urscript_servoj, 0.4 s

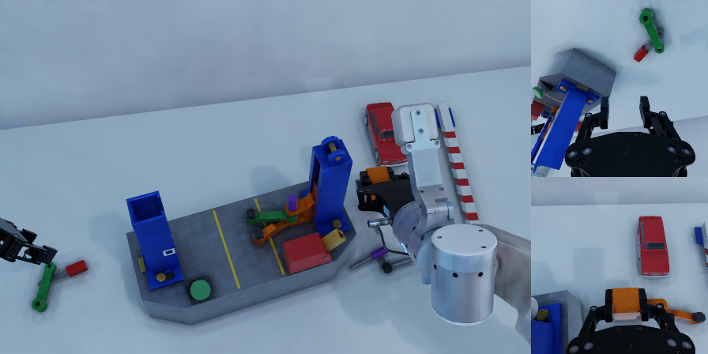R joints 49 33 -67 -90 82 20 -52, 601 -123 63, 82 3 -57, 5 -100 1, 28. L joints -109 46 128 -61 109 -38 59, 523 316 130, 12 -42 -90, 70 68 -22, 35. Camera 193 86 731, 54 -7 -84, -13 -99 0
servoj([0.8535, 0.5754, -1.1697, -1.5685, 1.4244, 0.3467, -0.9142]) # right
rq_move(152) # right
servoj([-1.8958, 0.7983, 2.2324, -1.0656, 1.8968, -0.6595, 1.0211]) # left
rq_move(127) # left

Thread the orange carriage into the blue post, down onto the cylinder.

servoj([0.8904, 0.6037, -1.1284, -1.6559, 1.4878, 0.4092, -0.9832]) # right
rq_move(255) # right
servoj([-1.8445, 0.7048, 2.2226, -1.0067, 1.7824, -0.9490, 0.8160]) # left
rq_move(157) # left
